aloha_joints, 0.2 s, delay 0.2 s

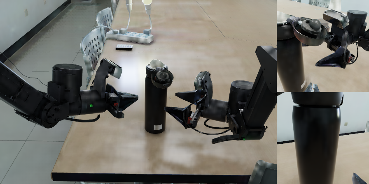R joints 8 125 58 68 -63 -1, 445 -84 105, 33 95 0, 95 -33 -1, 89. L joints -29 91 39 40 29 5, 347 27 163, 54 -82 -17, -83 -55 2, 0. Camera -333 -47 536, 89 8 -46, 9 -100 0
[-0.499, 1.582, 0.685, 0.706, 0.499, 0.092, 0.00, 0.135, 2.180, 1.006, 1.183, -1.097, -0.015, 1.00]

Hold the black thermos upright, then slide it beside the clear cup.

[-0.499, 1.581, 0.685, 0.706, 0.499, 0.092, 0.00, 0.183, 2.264, 1.175, 1.064, -1.165, -0.018, 1.00]
